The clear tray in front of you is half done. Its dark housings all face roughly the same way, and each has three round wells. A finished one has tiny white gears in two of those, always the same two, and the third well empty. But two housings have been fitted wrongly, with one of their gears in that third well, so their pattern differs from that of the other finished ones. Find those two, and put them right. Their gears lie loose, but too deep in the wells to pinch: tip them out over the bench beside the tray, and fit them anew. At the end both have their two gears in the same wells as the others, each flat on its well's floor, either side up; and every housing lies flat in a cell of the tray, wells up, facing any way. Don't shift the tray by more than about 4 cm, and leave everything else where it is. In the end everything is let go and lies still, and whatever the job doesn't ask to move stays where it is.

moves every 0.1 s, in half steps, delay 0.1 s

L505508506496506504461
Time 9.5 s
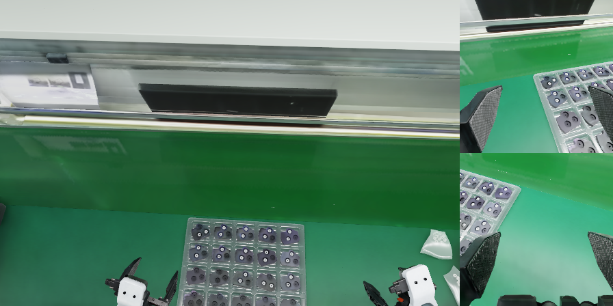C561 R575718296469560574594508533083e576714235 L458717303533529590594496466083e434705217

L507514513493514507461
L519534530483530517475
L526552542476544524493
L531570554468552529500
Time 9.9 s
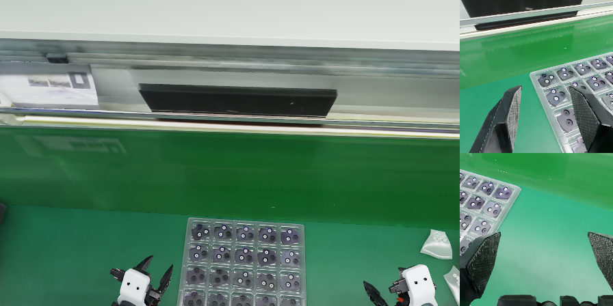C561 R575718296469560574594508533083e576714235 L460719305539533586591499459045e432704221

L527582558465554531500
L527590558463554533500
L525600554461554536500
L524608550459552538500
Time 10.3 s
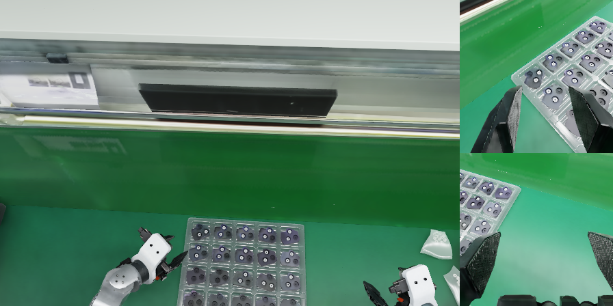C561 R575718296469560574594508533083e576714235 L469729318561554558567505426043e427700249

L520610548459550540500
L516604545467538533500
L508588545478526526500
L501560536491512517500
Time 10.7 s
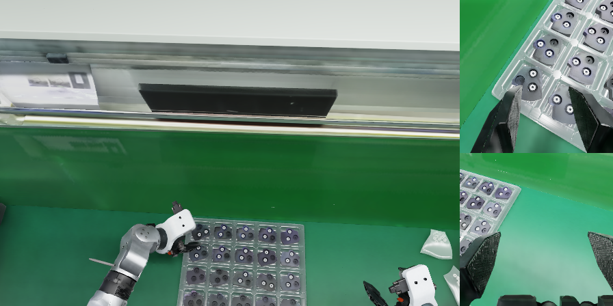C561 R575718296469560574594508533083e576714235 L477745327563573527541498409043e437703270

L497534530499504510500
L494510521
L498492518
L495490512
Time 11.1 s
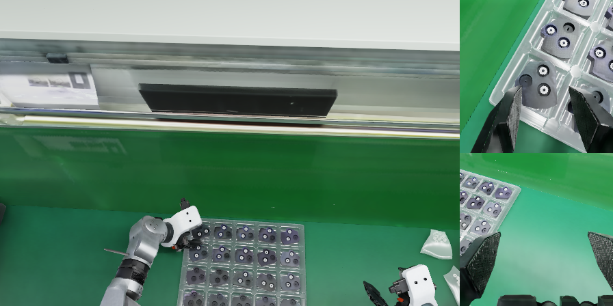C561 R575718296469560574594508533083e576714235 L478752331561576522537496407043e443705276

L497490510
L497490510
L497490510
L499490508
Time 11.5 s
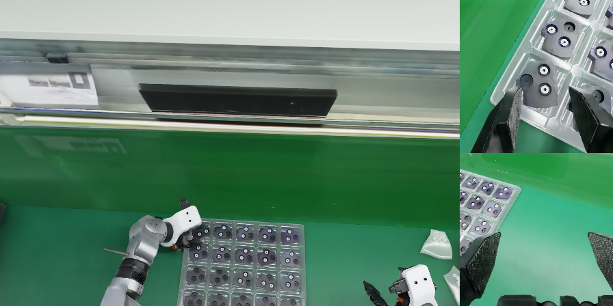C561 R575718296469560574594508533083e576714235 L478752331561577521537497407043e444705276

L499492508
L501492506
L500494504
L502496502
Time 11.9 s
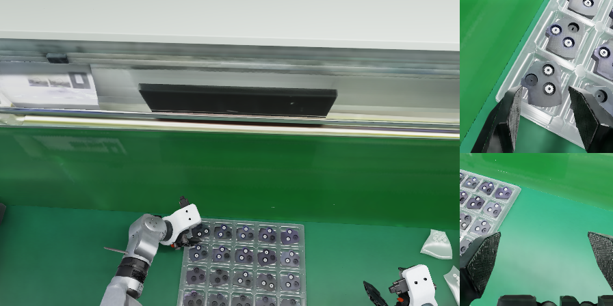C561 R575718296469560574594508533083e576714235 L477751332560577522538497408043e444705277

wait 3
L501500506
L501502512
L501506510
L500510502
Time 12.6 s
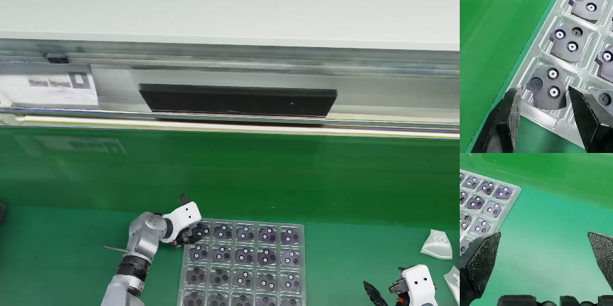C561 R575718296469560574594508533083e576714235 L477751334560576524538499408043e445705278

L498510496
L502508496
L504506496
L502506496
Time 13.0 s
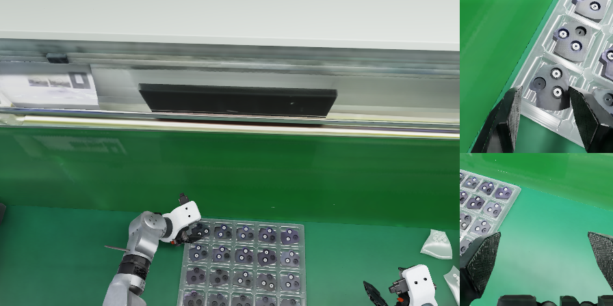C561 R575718296469560574594508533083e576714235 L477751334560576524538499408043e445705278

L502506496
L502506496
L502506496
L502504498
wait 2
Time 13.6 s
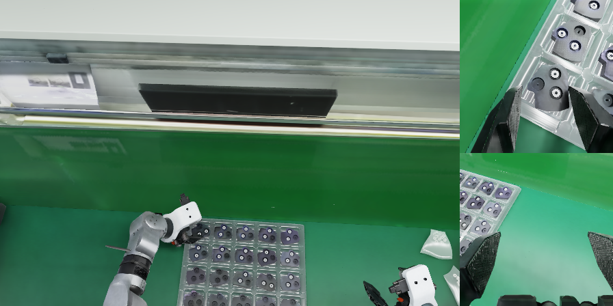C561 R575718296469560574594508533083e576714235 L477752334560577523538498407043e445705278

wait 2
L500504498
L500508498
L500508498
L500506500
L498504500500500500495
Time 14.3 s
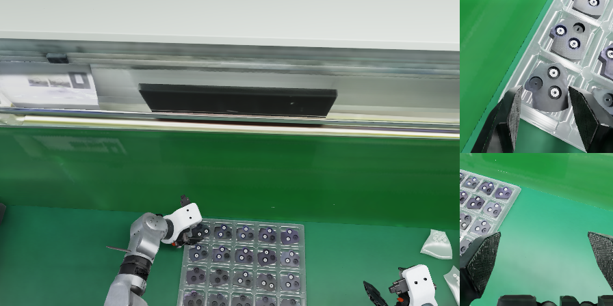C561 R575718296469560574594508533083e576714235 L477753333560577522537498407043e446705278

L498502500500500500495
hold
hold
hold
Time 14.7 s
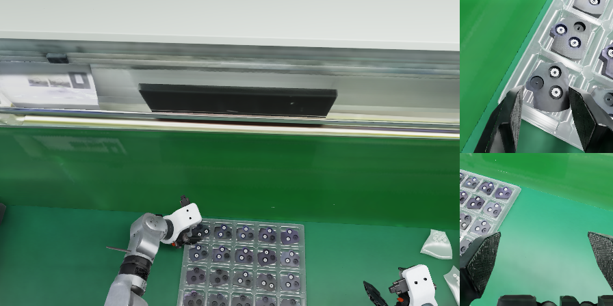C561 R575718296469560574594508533083e576714235 L477753333560577523537498407041e446705278

L500502498
L500504496
L500504496
L500506496
L500506496
L500506498
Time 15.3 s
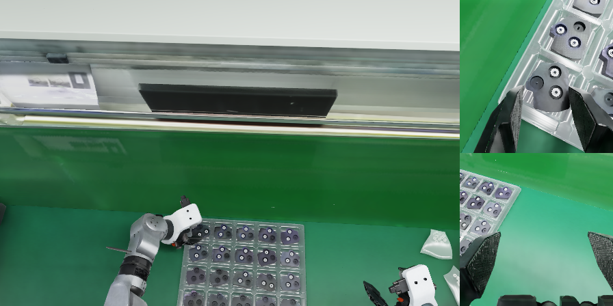C561 R575718296469560574594508533083e576714235 L477753333560576523537499407041e446706278

L500506496
L500506496
L500504496
L500504496
L500504498
L498504498
L498504498
hold
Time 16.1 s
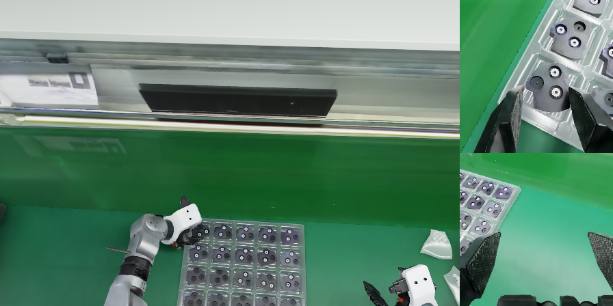C561 R575718296469560574594508533083e576714235 L477753333560576523537499407041e446706278

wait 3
L500502498500498500494
L500502498500498500494
L500502498500500500495
L500502498498500500505
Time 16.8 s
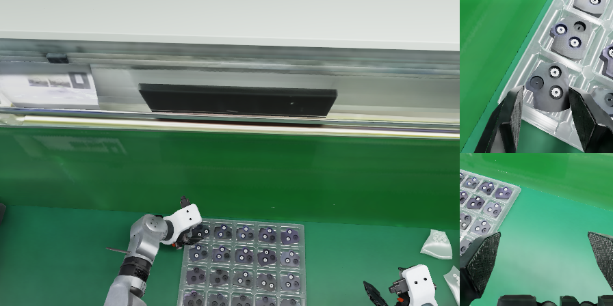C561 R575718296469560574594508533083e576714235 L477753333560576524538499407040e445706278

hold
L502496500
L506488501
L506474501
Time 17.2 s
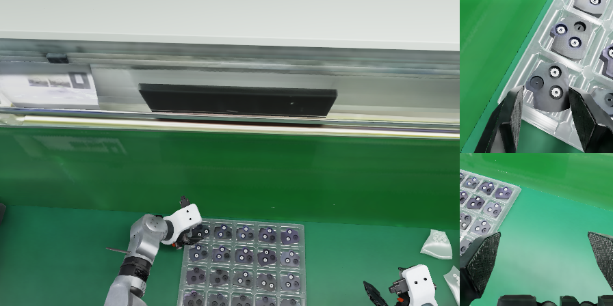C561 R575718296469560574594508533083e576714235 L477753333560576524538499408040e445706278

L504460502
L504462504
L505468508506502497500
L507474511508502495500
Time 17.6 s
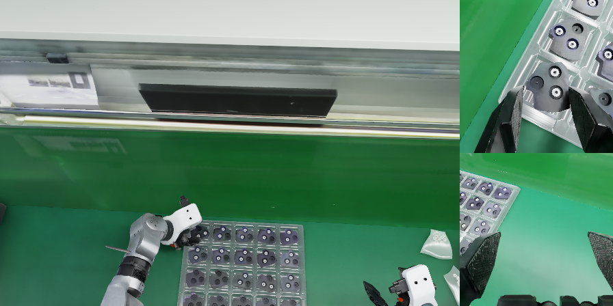C561 R575718296469560574594508533083e576714235 L477752332558579521539496408040e444705277

L507474511508502495500
L507476511508502495500
L507476511508502495500
L505480512506502497500
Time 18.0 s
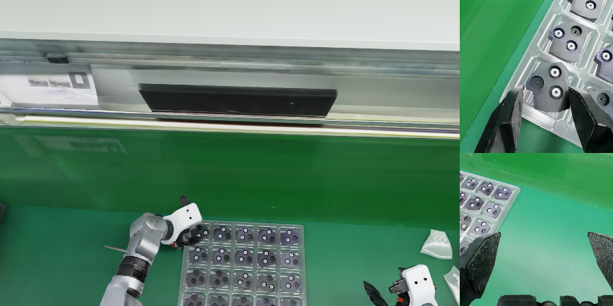C561 R575718296469560574594508533083e576714235 L477751332559578522539497408040e444704277

L503486508
L500494504
hold
hold
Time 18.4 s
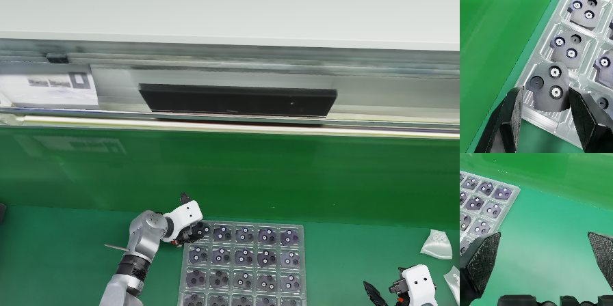C561 R575718296469560574594508533083e576714235 L478749333560577523538498407040e444704277

L498482500502498496500
L496466500503494494500
L494452499507488485500
L494450497510484479500
L490446497520486478500
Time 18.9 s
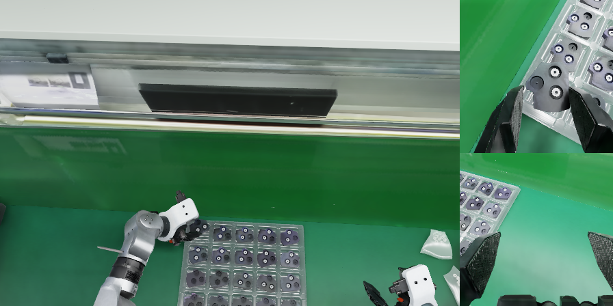C561 R575718296469560574594508533083e576714235 L477743333562573528542499409040e440703275

L488442499530490481500
L482448500543496488500
L480452502554502493500
L476462500563506505500
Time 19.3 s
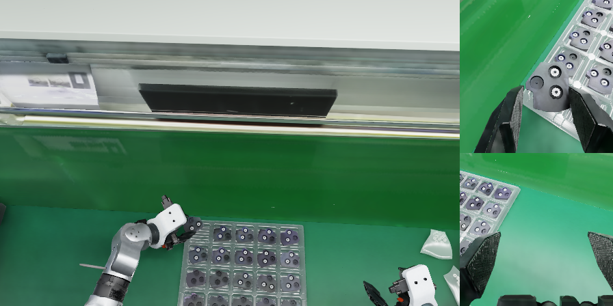C561 R575718296469560574594508533083e576714235 L473736332566561543547510412040e434704267

L474468500569510514500
L470476499569510528500
L468482499565510536500
L466488497558512545500
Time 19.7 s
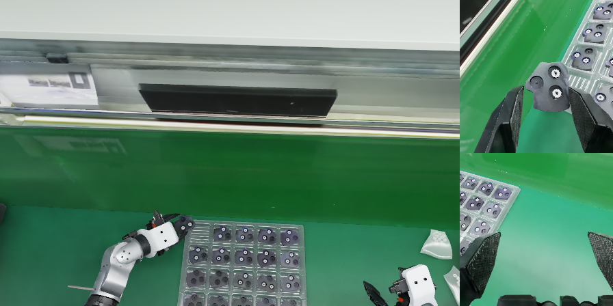C561 R575718296469560574594508533083e576714235 L469733331565549558543540419040e431705259

L467494495552516550500
L465496491549522552500
L463502489545526554500
L461504489543530555500
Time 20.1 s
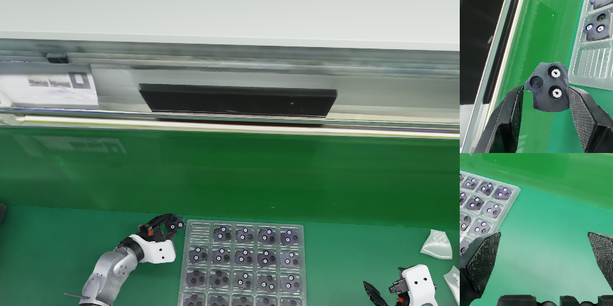C561 R575718296469560574594508533083e576714235 L463731331558544568520574435040e428703255

L461508487541532555500
L461510487541532555500
L463510487541532557500
L465514487541532557500
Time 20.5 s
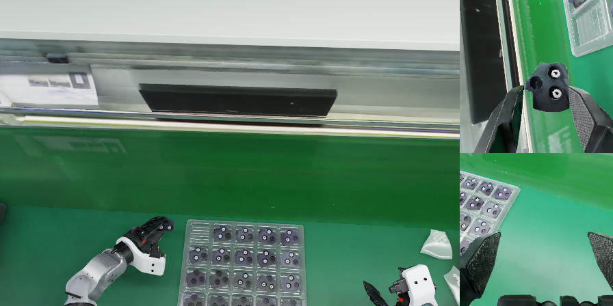C561 R575718296469560574594508533083e576714235 L457731329557544569479590461040e427700255

L467514489543532556500
L471518492545532554500
L473518494547532552500
L479520494550528550500
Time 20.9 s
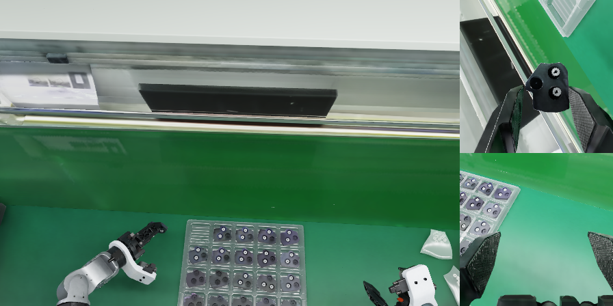C561 R575718296469560574594508533083e576714235 L453732328558543569450586489040e427698255

L481520494554528549500
L490514497560526547500
L494508501564526547500
L496508498562524545500
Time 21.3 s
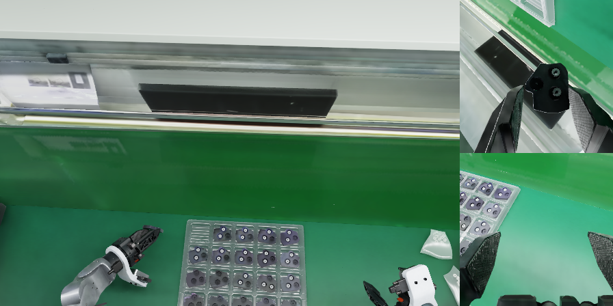C561 R575718296469560574594508533083e576714235 L451735327559535573428564528040e427700252

L496506498562520543500
L494506499551514536500
L494506497543510532500e504512500
L494506495528508524500e500498504
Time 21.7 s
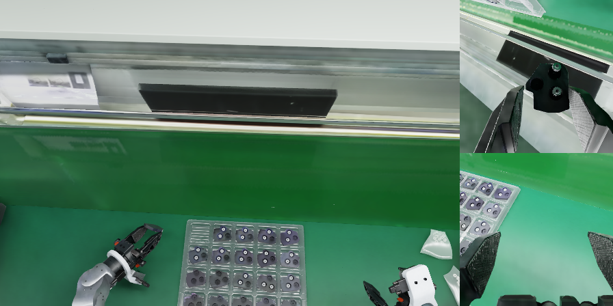C561 R575718296469560574594508533083e576714235 L451735328561522576422533553040e428705251

L495508492519506516500
L495508492509502507500
L495506494505500506500
L497508494
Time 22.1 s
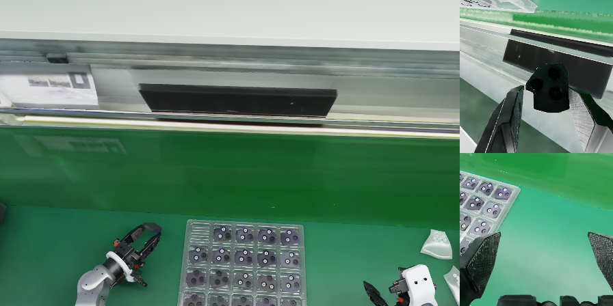C561 R575718296469560574594508533083e576714235 L450734328561518577421520558040e428705251

L497508494
L497508494
L497508494
L498508496
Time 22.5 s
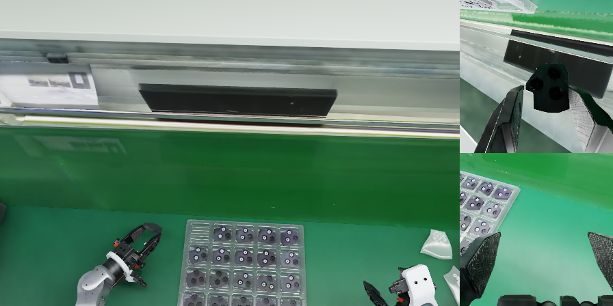C561 R575718296469560574594508533083e576714235 L450735328561518577421519558040e428705251

L498506498
L498504498
hold
hold
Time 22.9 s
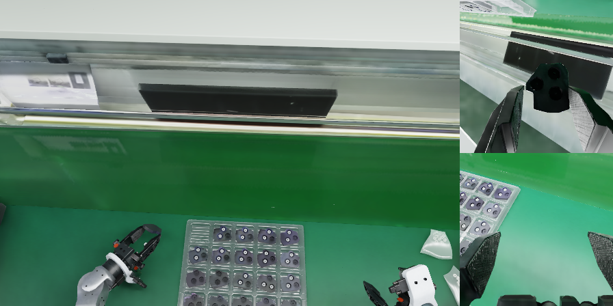C561 R575718296469560574594508533083e576714235 L450735327561519577421519558040e428705251

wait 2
L500500500494498497500
L500500500489498493500
L500500500477494484500
L498498502468492479500
L500494502453486468500e487456509
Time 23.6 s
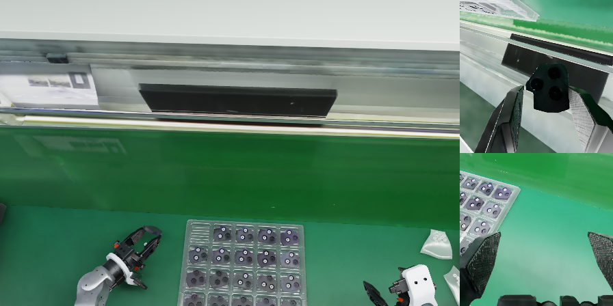C561 R575718296469560574594508533083e576714235 L450736327561522576421525556040e428704251

L500494502442482461500e489454513
L502494500436476455500
L506500495432474452500
L508490497434472452500
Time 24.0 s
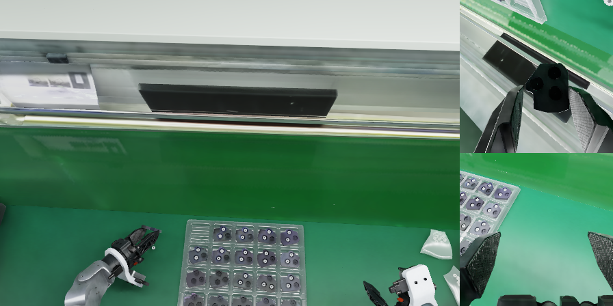C561 R575718296469560574594508533083e576714235 L450735327559533574424554537040e426697253

L510484499437470449500
L514482501441466447500
L518480502445466445500
L525478506451464440500
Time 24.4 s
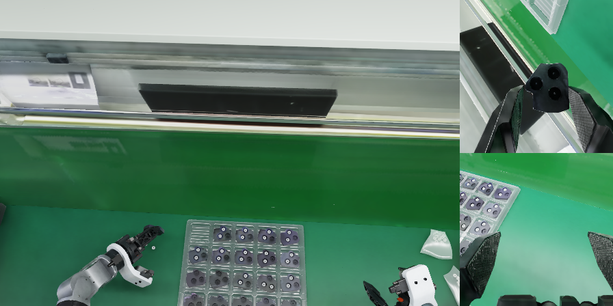C561 R575718296469560574594508533083e576714235 L451735327556546569443582492040e426694255

L531478507454464438500
L537480509456464438500
L537482511456464438500
L539484511456462438500
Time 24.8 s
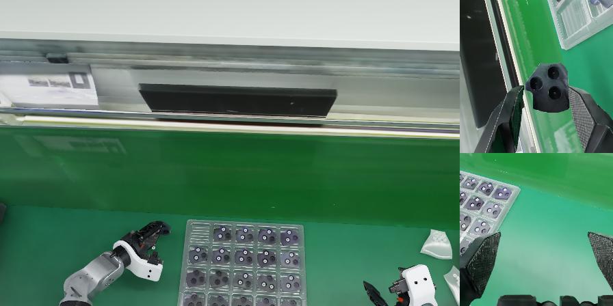C561 R575718296469560574594508533083e576714235 L455733328556547568472588462040e426696255

L539488511456462438500
L539490511456460438500
L539490511456458438500
L537490509457450440500
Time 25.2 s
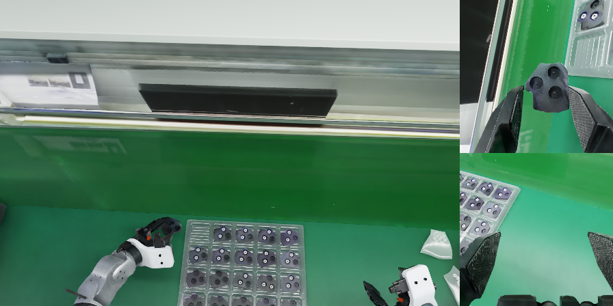C561 R575718296469560574594508533083e576714235 L461733329556546569513577438040e427698255

L539492509455446440500
L537494509451440444500
L537498507445438447500
L537506505444438455500
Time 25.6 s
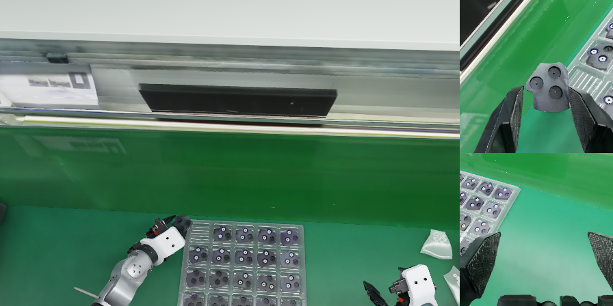C561 R575718296469560574594508533083e576714235 L468732331546548574563542434040e428701256

L536520499442440461500
L530536495445446473500
L526542494450452480500
L516548497459462491500
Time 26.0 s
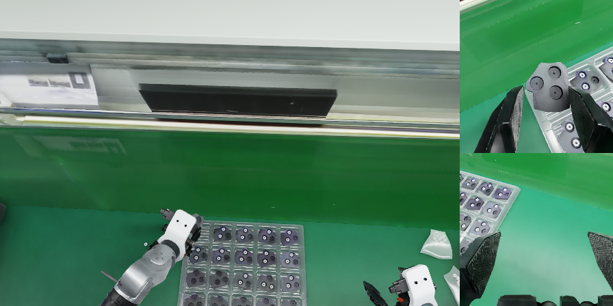C561 R575718296469560574594508533083e576714235 L474735332534561572587509451040e433707263

L514550499464470499500e555532537
L508548501476480504500e542524524
L506544501484488503500
L498530504494494505500
